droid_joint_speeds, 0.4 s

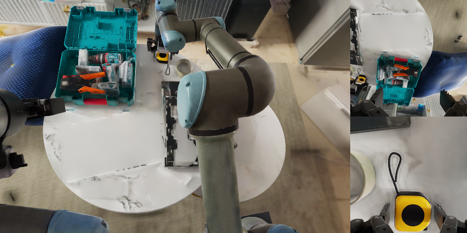R joints 93 -31 60 -119 -91 16, 799 -55 23, 0 0 -100, 22 98 0, 70. L joints 73 -127 113 -103 -82 -15, 367 293 502, 47 2 -88, -2 100 1, 87. Camera 133 90 963, 36 -15 -92, -17 -98 9

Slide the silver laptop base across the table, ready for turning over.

[0.01, -0.31, 0.23, 0.05, 0.01, -0.21, 0.26, 0.00, 0.00, 0.00, 0.00, 0.00, 0.00, 0.00]
